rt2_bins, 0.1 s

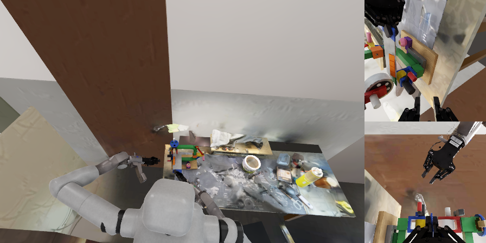R 361 27 123, 64 76 -1, 0 1 100, 2. L 422 158 121, 32 -72 -61, -20 58 -79, 21. Camera -102 -39 1193, 65 4 -76, 8 -100 2

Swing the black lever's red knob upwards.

0 128 128 128 128 128 128 255 129 126 125 115 128 129 162
